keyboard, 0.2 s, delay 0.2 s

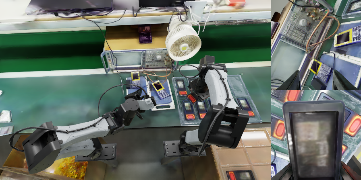R 313 700 381, 12 99 8, 49 1 -87, 54. L 22 659 372, 42 29 86, 44 76 -48, 40. Camera 842, -2 86 51, 100 2 0

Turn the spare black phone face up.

R> d1 x7 L> d21 f2 s3 i4 e4 j2
